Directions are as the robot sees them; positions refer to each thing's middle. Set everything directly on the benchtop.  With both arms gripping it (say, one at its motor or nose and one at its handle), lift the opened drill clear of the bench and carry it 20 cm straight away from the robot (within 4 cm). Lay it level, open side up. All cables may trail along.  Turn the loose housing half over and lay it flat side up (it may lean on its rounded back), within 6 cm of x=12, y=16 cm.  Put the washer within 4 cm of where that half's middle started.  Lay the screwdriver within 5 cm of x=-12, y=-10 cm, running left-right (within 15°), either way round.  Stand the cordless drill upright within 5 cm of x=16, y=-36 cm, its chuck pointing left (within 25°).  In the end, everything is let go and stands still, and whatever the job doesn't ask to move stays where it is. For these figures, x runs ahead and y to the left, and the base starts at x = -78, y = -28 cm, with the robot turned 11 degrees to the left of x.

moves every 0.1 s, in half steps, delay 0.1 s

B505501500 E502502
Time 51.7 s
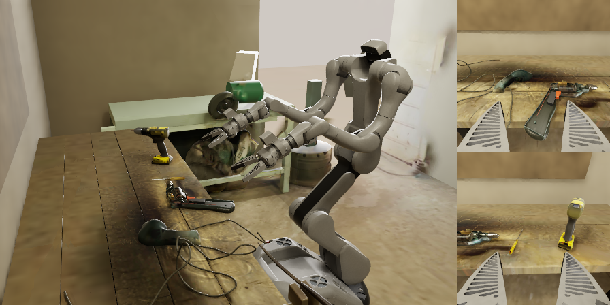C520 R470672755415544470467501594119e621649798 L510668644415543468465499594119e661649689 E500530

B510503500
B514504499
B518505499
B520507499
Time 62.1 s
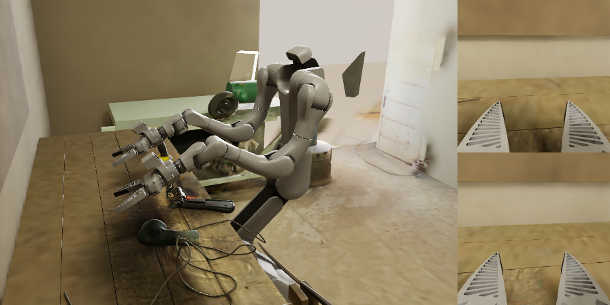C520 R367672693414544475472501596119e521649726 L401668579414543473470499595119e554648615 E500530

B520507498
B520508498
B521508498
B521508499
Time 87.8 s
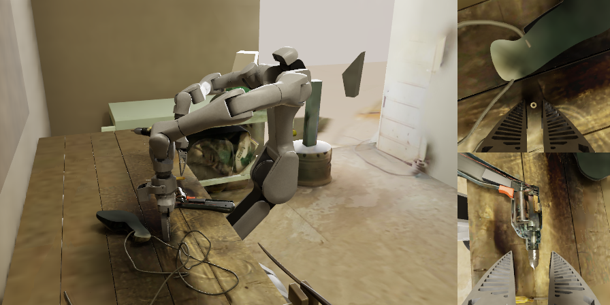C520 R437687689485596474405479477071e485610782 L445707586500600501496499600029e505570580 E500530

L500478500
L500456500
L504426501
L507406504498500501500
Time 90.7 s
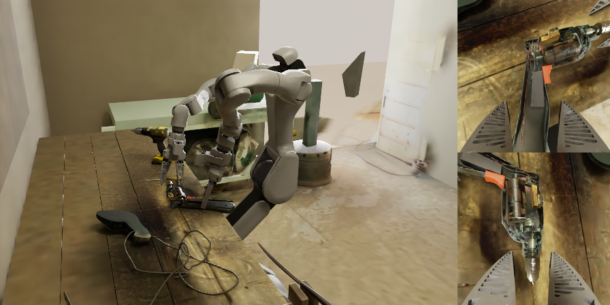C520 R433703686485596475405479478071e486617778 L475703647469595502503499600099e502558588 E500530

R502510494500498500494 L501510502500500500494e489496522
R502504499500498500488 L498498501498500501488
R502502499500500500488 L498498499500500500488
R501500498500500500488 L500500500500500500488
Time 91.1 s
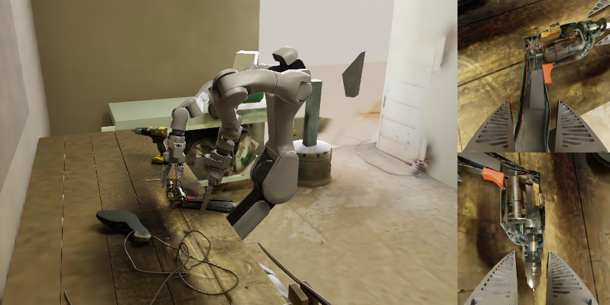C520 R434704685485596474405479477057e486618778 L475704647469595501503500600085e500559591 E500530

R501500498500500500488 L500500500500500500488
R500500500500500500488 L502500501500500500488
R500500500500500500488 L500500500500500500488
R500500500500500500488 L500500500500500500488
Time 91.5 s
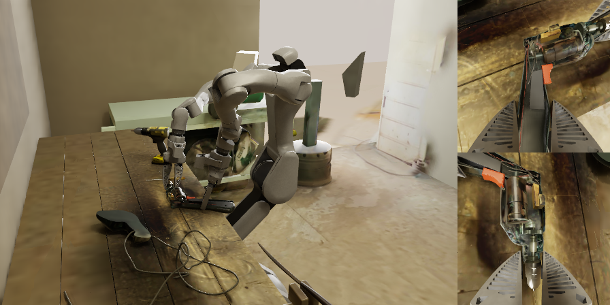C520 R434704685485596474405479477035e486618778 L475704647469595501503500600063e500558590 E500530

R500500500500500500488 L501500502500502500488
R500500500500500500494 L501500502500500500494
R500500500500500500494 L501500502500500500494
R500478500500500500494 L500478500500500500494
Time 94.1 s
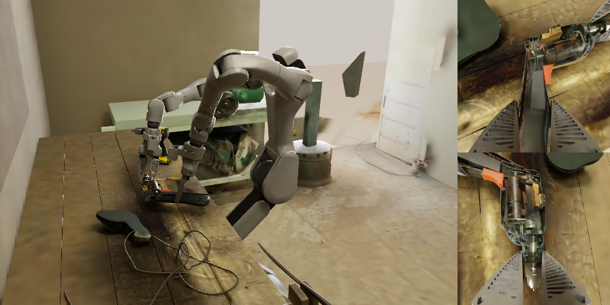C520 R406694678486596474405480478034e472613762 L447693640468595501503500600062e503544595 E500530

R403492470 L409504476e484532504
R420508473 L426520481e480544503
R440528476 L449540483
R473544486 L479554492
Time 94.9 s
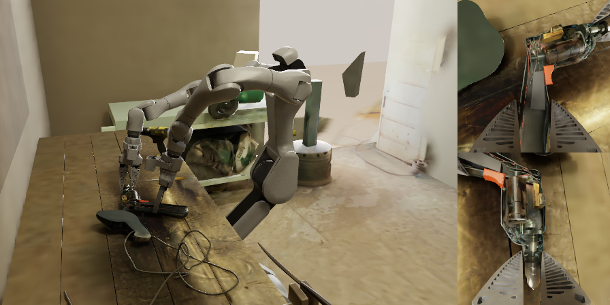C520 R386703673486596475405480478033e467613745 L427702634468595501503500600061e497556599 E500530

R499500498500498500538 L505508504501502498540
R501500498500498500522 L506506502501502498526
R505504497 L508506500501502498505
R507506498 L506506500
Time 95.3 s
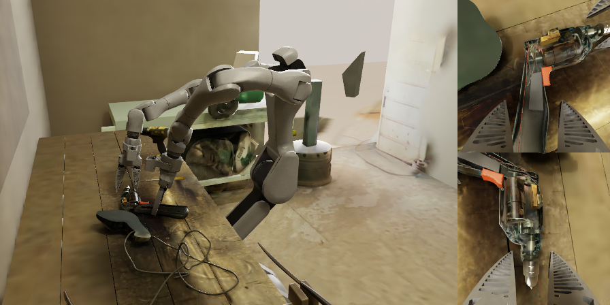C520 R385703673485596474405479478068e466612745 L427703635468595502503499600099e497556599 E500530

R507506498 L507506498
R506504500 L506506500
R504504499 L504504499
R504504501
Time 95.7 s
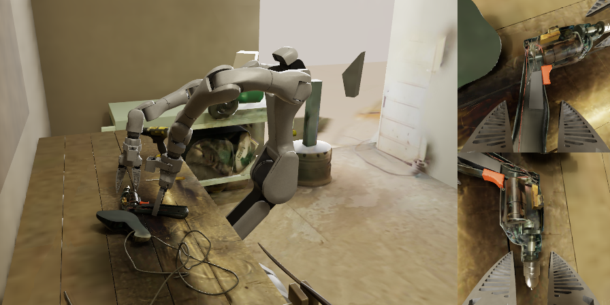C520 R386703673486596474405479477068e466612745 L427703635469595502504499600099e497555598 E500530

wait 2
R505480506 L511466499
R507458512 L521432500
R511428526501504496500 L521410498
R515408536502506492500 L519406499
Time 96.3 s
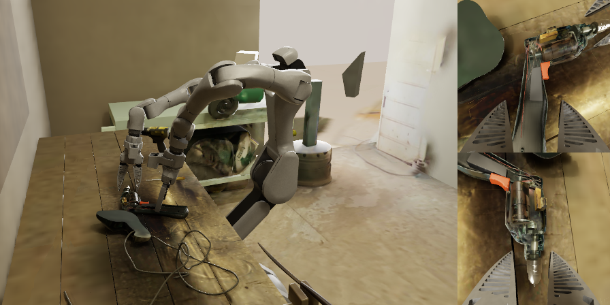C520 R388699674487596474405481476068e466610747 L431697635470595502504499600099e500551596 E500530

R527418550505514476494 L519406499e545450461
R540438562507522460494 L519406499e547454460
R548458570511536455488e475440470 L516444496
R558470571515544454488e473412471 L502476499
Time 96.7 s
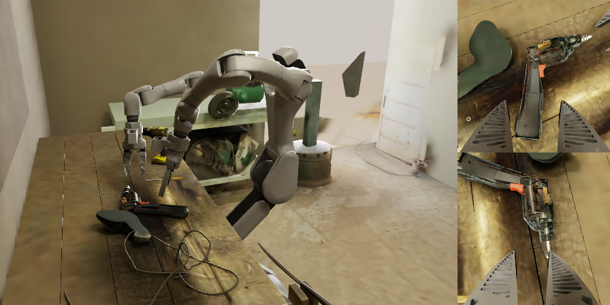C520 R397688685506598479401503487060e463602749 L436681635469595502504499600099e507542590 E500530

R550466571522554467488 L498492501
R536456563526558481494 L499494502
R556484558524564488500 L499494502
R560498557524568495500 L498494501
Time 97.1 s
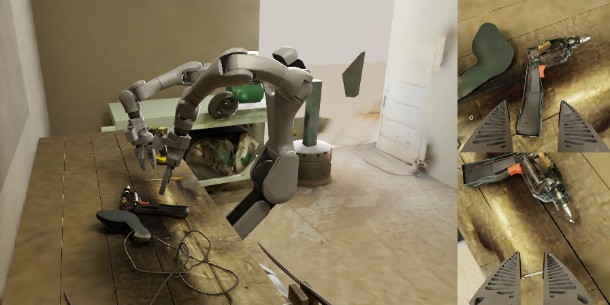C520 R410685699522597488407525527045e460591747 L436679634469595502504499600099e508541590 E500530

R559506563522570502500e507444554 L498496501
R563518562521570506500e511418564 L499496502
R552510563520580516500e528412598
R564506573525600522500e553404634
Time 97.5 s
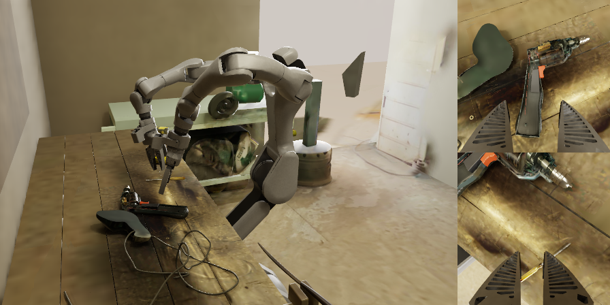C520 R419689706519598490422521559045e462587756 L436679635469595502504499600099e508541590 E500530

R580508584526620526500e582412670
R593506596527640529500e611424693
R602500609528648525500e619436687
R617498626530654517500e622448673
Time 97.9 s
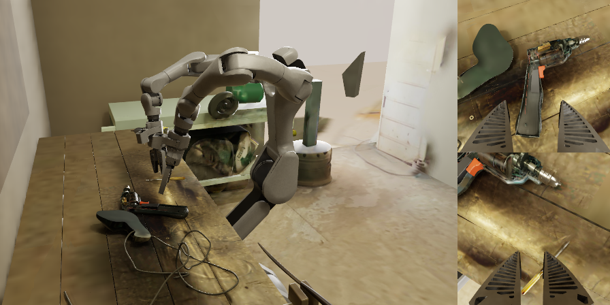C520 R418692704505599486429514569045e465581765 L436679635469595502504499600099e508541590 E500530

R623494634530638505500e607460642
R624492632529616492500e588472607
R613492614527586487500e564484573
R579490573518550489500e538492540
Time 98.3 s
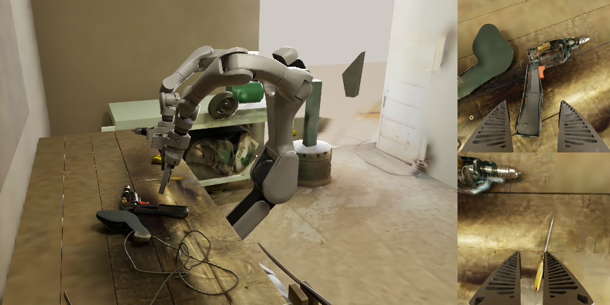C520 R427693715493600494470504595045e475576780 L436679635469595502504499600099e508541590 E500530

R516486515502514499500
R493490496
R497496497
R497496497
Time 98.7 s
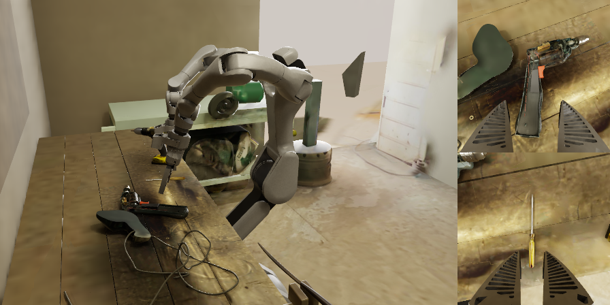C520 R434692721495600499484500599045e480575785 L436679635469595502504499600099e508541590 E500530

R496496499
R496496499
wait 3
R500532500
R498564499
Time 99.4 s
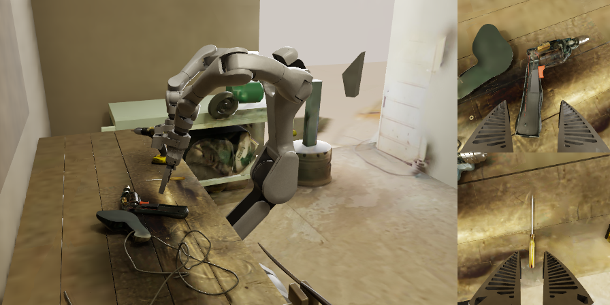C520 R433692721495600499484500599045e480576785 L436679635469595502504499600099e508541590 E500530

R504570501
R508558502
R505544504e486498483
R503536503e486494483
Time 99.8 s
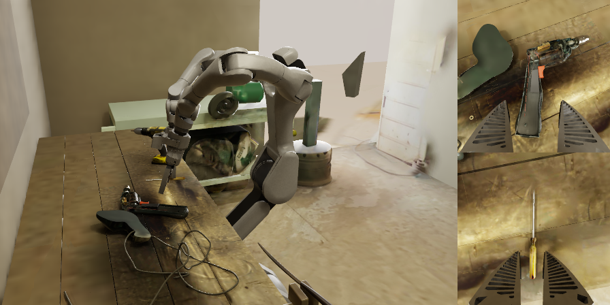C520 R434705721496600499484501599045e477578783 L436679635469595502504499600099e508540590 E500530

R492514500501500502461
R494504500501502502461
R499504504502502501482
R501504504502500499495
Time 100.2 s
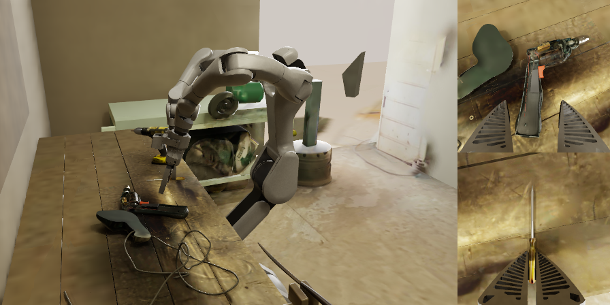C520 R433706720495600499485501599012e476578781 L436679635469595502504499600099e508540590 E500530

R503504503501500498495
R505504504501500498495
R506482502
R506462502
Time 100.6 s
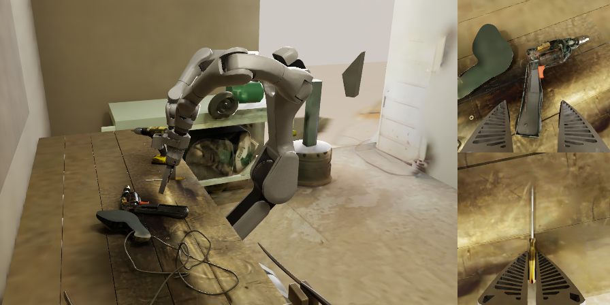C520 R433706721495600499485500599012e476577781 L436679635469595502504499600099e508540590 E500530

R500448500
R496446501
R496466501
R498486501e500484500
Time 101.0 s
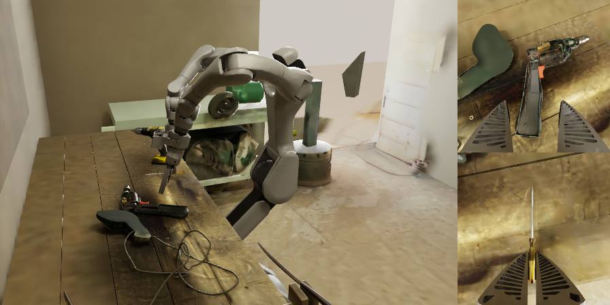C520 R433698721496600499485500599012e477574783 L436679635469595502504499600099e508540590 E500530

Re499488498
R495494494
R495496494
R497498495
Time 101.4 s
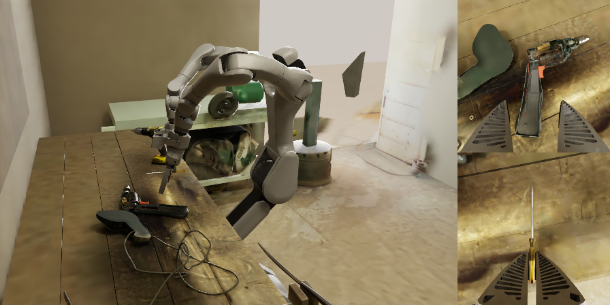C520 R433697721496600500485500599012e477573783 L436679635469595502504499600099e508540590 E500530

R497498497
hold
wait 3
R505500489500486500490
R512500481500472500490
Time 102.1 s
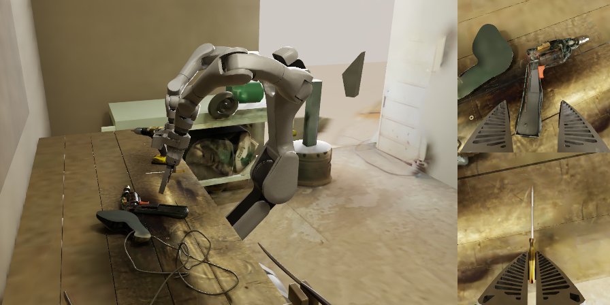C520 R433697720496600499482500598012e476572781 L436679635469595502504499600099e508540590 E500530

R522500467502452501490
R531502457502438501490
R541504453502432499490
R542506456503432497490
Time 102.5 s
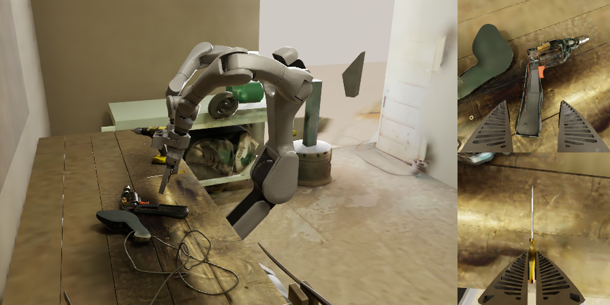C520 R437696711494600497446500584012e472571776 L436679635469595502504499600099e508540590 E500530

R542506456503432497490
R541506458503432497490
R541506458503432497490
R541506458503432497490
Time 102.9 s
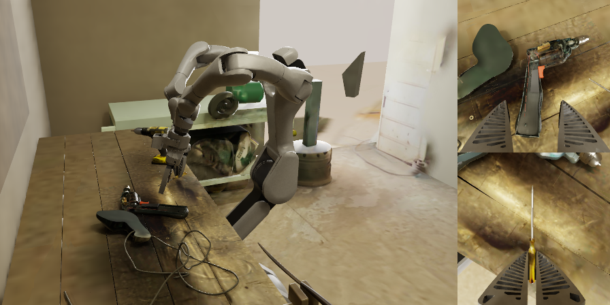C520 R442696702496600496417499555012e468569769 L436679635469595502504499600099e508540590 E500530

R543506458503432497490
R541506460503432497490e481510459
R539508459502434499490e483510460
R542514464504438499490
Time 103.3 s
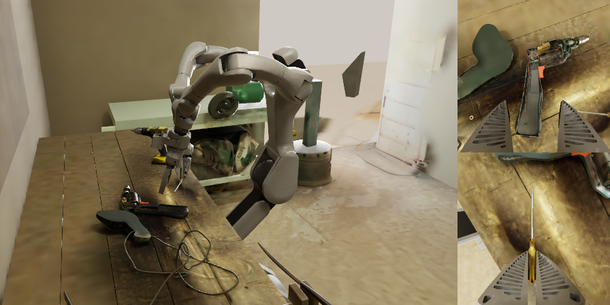C520 R448696692499600495400499510012e464569761 L436679635469595502504499600099e508540590 E500530

R535524466502448499490
R528532467501456498490
R519544485501474498490
R512548495501492498490
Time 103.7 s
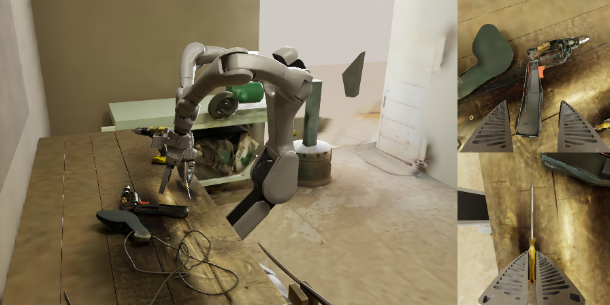C520 R453700685501600496403500476012e461570754 L436679635469595502504499600099e508540590 E500530

R505538504
R501526502
R499514502502498501529
R499506502501498502529
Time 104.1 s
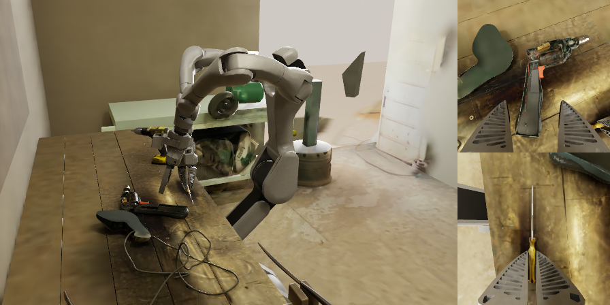C520 R454705685502600497403501475014e461573752 L436679635469595502504499600099e508540590 E500530

R499504504499498502523e500512506
R499504504e502512507
R500504506
R503504505
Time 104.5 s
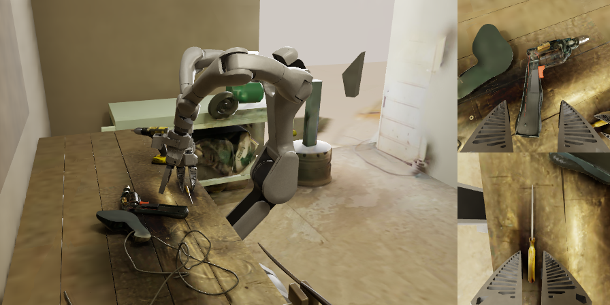C520 R454706685501600496403500474038e461574753 L436679635469595502504499600099e508540590 E500530

R501502504
hold
hold
hold
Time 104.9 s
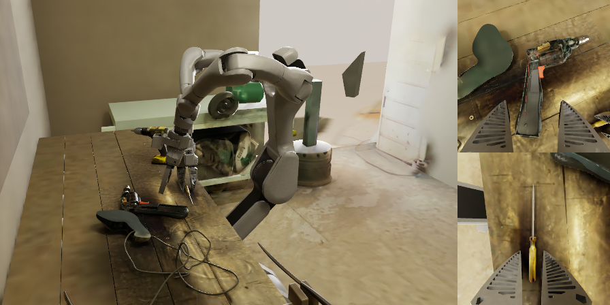C520 R454706685501600497403500474038e461574753 L436679635469595502504499600099e508540590 E500530

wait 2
R501480498
R501458498
R491430510501498498510
R482412520502494499510
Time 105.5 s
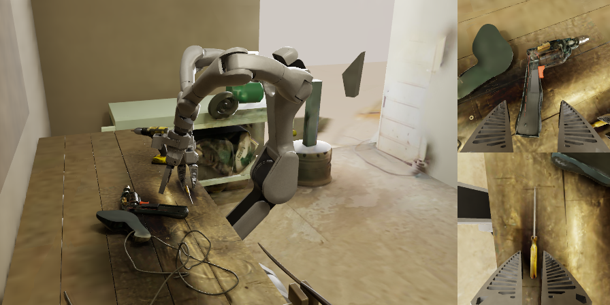C520 R455700686503600497404502473043e462569755 L436679635469595502504499600099e508540590 E500530

R455416547502482499534
R441428568503470497530
R433434581502466494540e538454563
R427436585502464492531e539470561
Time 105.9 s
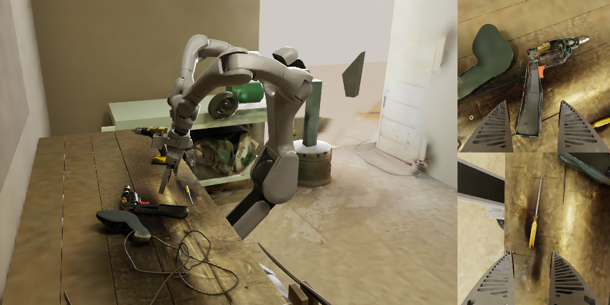C520 R448688698506600501409506458081e466560762 L436679635469595502504499600099e508540590 E500530

R430440592504464493532
R429440594504462495518
R431440595502462494509
R432442597504462495500
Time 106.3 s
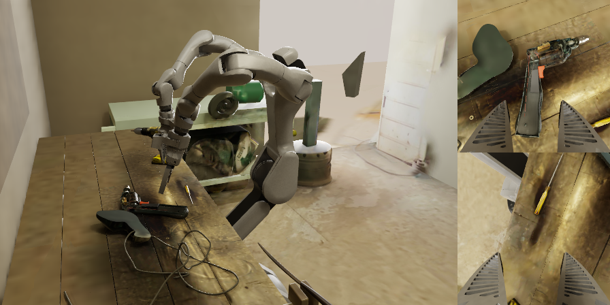C520 R433676720511599508427514433118e473556773 L436679635469595502504499600099e508540590 E500530

R434444599503464497500
R437444603503464497500
R440444606504464499500e511482505
R442444606504464499500e507478498
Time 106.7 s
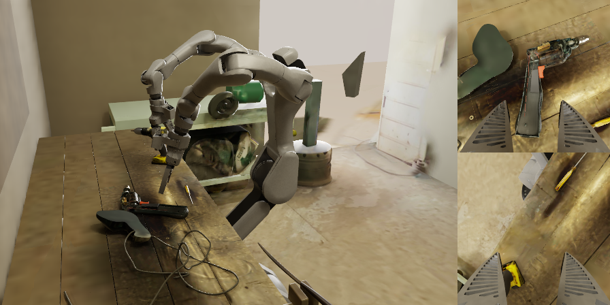C520 R423667739511598514444518419118e475556776 L436679635469595502504499600099e508540590 E500530

R436436600505462504500
R440440606505464504500
R450442608506466502500
R452446609506466502500e491502489
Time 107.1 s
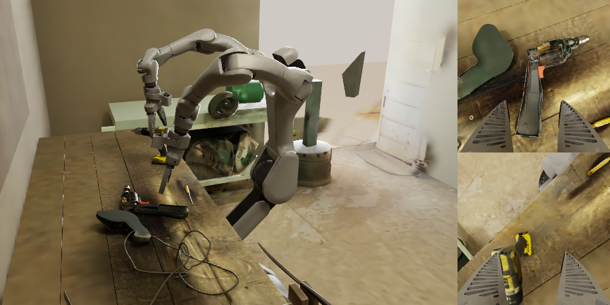C520 R410655760505598520467520408118e476554776 L436679635469595502504499600099e508540590 E500530

R465460586506474502500e489498486
R475466564506480502500
R487482530502490501500
R498496506
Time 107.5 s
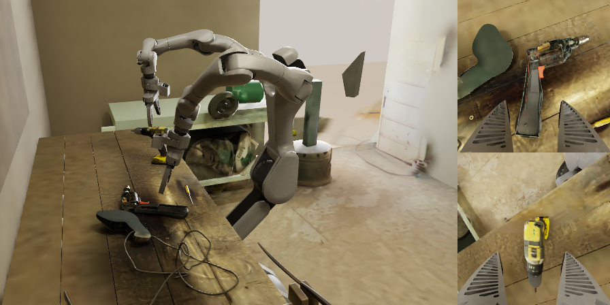C520 R403648777500597525482524405118e474555775 L436679635469595502504499600099e508540590 E500530

hold
R502500494
R502500494
R501500496
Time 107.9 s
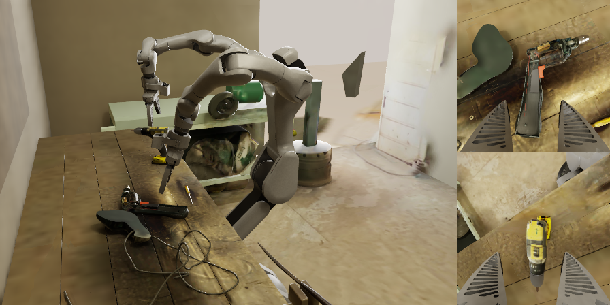C520 R403648777500597525482524405118e474556774 L436679635469595502504499600099e508540590 E500530

hold
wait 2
R499532502
R500564506
R502584513
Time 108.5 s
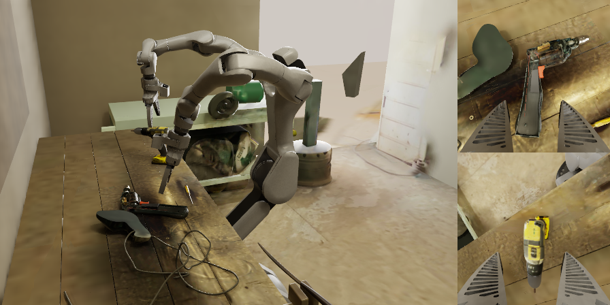C520 R403651777499597524483523404118e474557775 L436679635469595502504499600099e508540590 E500530

R505584512500500500500
R505572512
R503560511
R502534509501500498460
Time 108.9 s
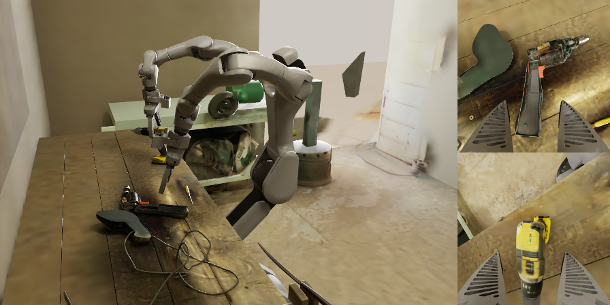C520 R403667778499597523483523404118e474563777 L436679635469595502504499600099e508540590 E500530

R502514507502500499460
R500502506502500501460
R499500504502500501460
R499500504502500501460
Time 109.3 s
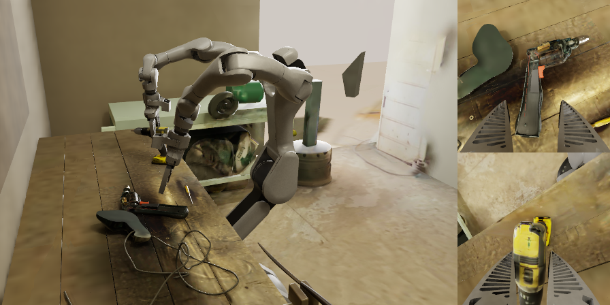C520 R404668779500597524484524404057e473565776 L436679635469595502504499600099e508540590 E500530

R498500499500500500460
R498500501500500500460
R498500501500500500460
R499474502
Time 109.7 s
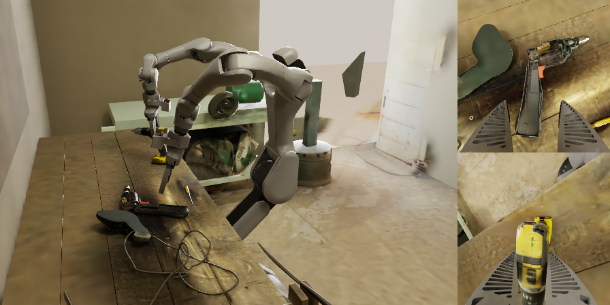C520 R404668779500597524484523404057e473564776 L436679635469595502504499600099e508540590 E500530

R500450500
R497456503
R493476508
R498490508
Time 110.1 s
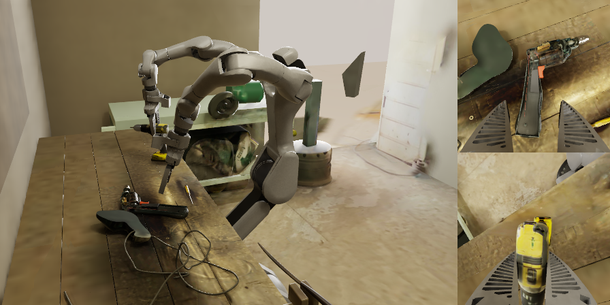C520 R404664778500597523484523404056e473563776 L436679635469595502504499600099e508540590 E500530

R498492506
R498492506
R498492508
R498494506
R499496504
hold
